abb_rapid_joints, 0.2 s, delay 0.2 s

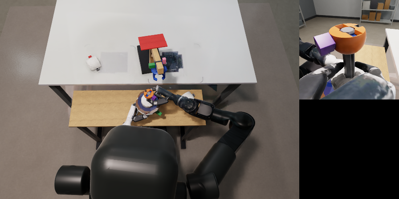R joints -58 -47 78 -14 53 5 -13, 390 -15 157, -30 90 -32, 95 32 0, 17, tips -2 93 167, 6 135 172, -6 102 117, -26 105 118, -44 107 116. L joints 4 -11 -11 -2 24 3 -2, 393 -9 32, 48 -88 -3, 88 48 4, 68, tips -6 64 181, -5 149 188, 9 98 122, 27 101 123, 45 104 119. Camera 12 -37 1085, 37 1 -93, 4 -100 0
T_ROB_R: MoveAbsJ [-58.3,-47.0,78.2,-13.7,52.6,5.5,-13.2], vmax, fine, tool0;
T_ROB_R: g_MoveTo 16.7;
T_ROB_R: Set_thumb [-1.6,93.3,167.0];
T_ROB_R: Set_index [5.9,134.8,172.1];
T_ROB_R: Set_middle [-6.4,102.4,117.5];
T_ROB_R: Set_ring [-26.0,104.9,117.8];
T_ROB_R: Set_little [-44.1,107.3,116.1];
T_ROB_L: MoveAbsJ [4.1,-10.8,-11.1,-2.5,24.4,3.3,-1.7], vmax, fine, tool0;
T_ROB_L: g_MoveTo 68.4;
T_ROB_L: Set_thumb [-6.5,63.7,181.3];
T_ROB_L: Set_index [-5.2,149.3,187.7];
T_ROB_L: Set_middle [9.4,98.2,121.7];
T_ROB_L: Set_ring [26.6,101.1,123.5];
T_ROB_L: Set_little [44.6,104.2,119.4];

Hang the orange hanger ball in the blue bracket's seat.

T_ROB_R: MoveAbsJ [-58.3,-47.0,78.4,-13.7,52.6,5.6,-13.2], vmax, fine, tool0;
T_ROB_R: g_MoveTo 0.0;
T_ROB_R: Set_thumb [-1.6,92.9,167.1];
T_ROB_R: Set_index [5.9,134.5,172.0];
T_ROB_R: Set_ring [-26.0,104.9,117.6];
T_ROB_R: Set_little [-44.1,107.3,116.0];
T_ROB_L: MoveAbsJ [1.9,-5.8,-14.4,0.5,19.2,2.1,0.0], vmax, fine, tool0;
T_ROB_L: g_MoveTo 22.4;
T_ROB_L: Set_thumb [-6.5,63.6,181.3];
